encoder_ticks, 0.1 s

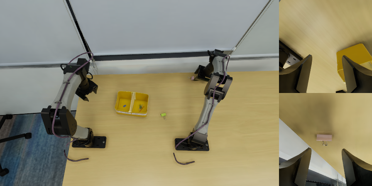R joints -18 143 127 -72 -8 88, 486 -402 45, 8 12 -99, -96 27 -5, 60. L joints -1 82 75 -77 -9 -55, 239 305 170, 10 16 -98, 82 -57 -1, 59. Camera -183 5 989, 48 1 -88, 3 -100 0
1848,3673,3498,1225,1959,3049,60,2036,2980,2897,1174,1941,1417,59

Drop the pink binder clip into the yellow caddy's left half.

1854,3684,3502,1234,1959,3057,60,2037,2982,2896,1180,1938,1412,60
